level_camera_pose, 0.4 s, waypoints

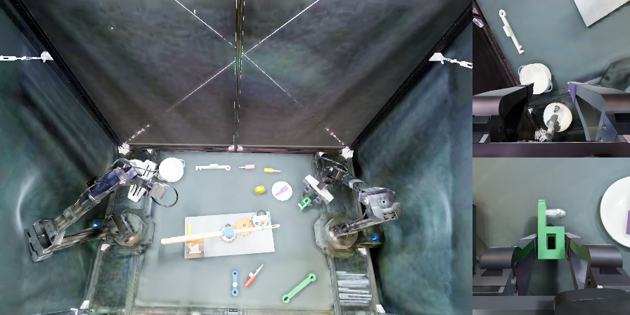R 358 1223 379, -38 86 -34, -64 2 76, 28. L -300 990 377, 25 94 24, -42 33 -85, 43. Camera 1256, 2 90 45, 100 -2 0
R590806345462586466436502576028 L425748344525594524458533415043

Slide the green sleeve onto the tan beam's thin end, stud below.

R586787342458587474423481561000 L425748344525594524458533415044
